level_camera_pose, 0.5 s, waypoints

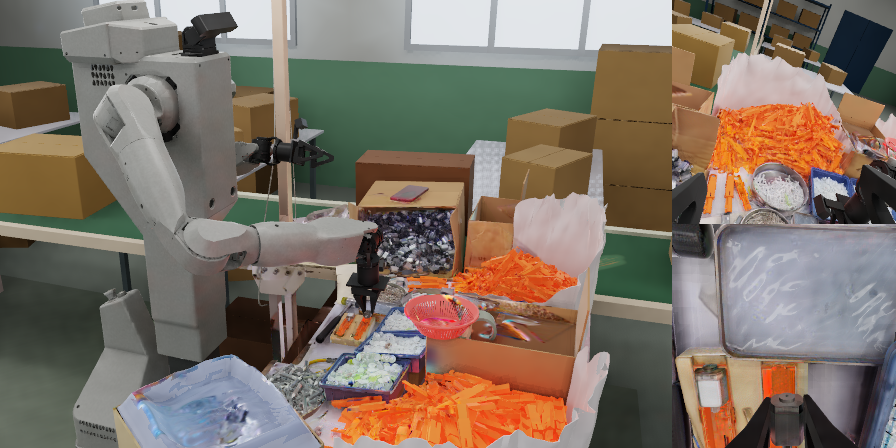R 87 836 1623, 3 99 10, 95 0 -30, 19. L -32 497 1944, 94 0 -35, -33 -34 -88, 89. Camera 886, 0 34 94, 100 0 0
R522709656503599510595500470019 L492624736594500465467466412089

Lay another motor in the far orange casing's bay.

R521713657503599510595501469013
